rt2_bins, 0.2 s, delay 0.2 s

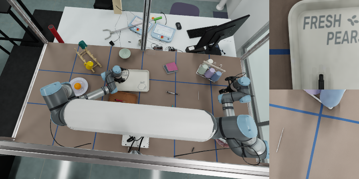R 413 -815 236, 4 -5 -100, 19 -98 5, 87. L 524 223 30, 0 0 -100, -1 -100 0, 9. Camera -146 8 1650, 35 2 -94, 8 -100 1

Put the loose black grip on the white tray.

0 128 128 128 128 128 128 0 128 128 126 128 128 128 254
